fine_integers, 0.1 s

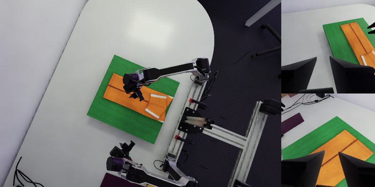R 386 -11 186, 29 48 -83, 79 -61 -7, 39. L 326 283 231, 45 -14 -88, -33 -94 -2, 37. Camera 295 61 1222, 3 -9 -100, -93 -36 1
38607,-1079,18591,-24652,-11785,-7001,3900,32558,28328,23120,29406,-5117,7354,3654

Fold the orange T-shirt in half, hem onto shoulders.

41907,-1761,17791,-23882,-12675,-7064,3992,32568,28323,23128,29405,-5102,7363,3530
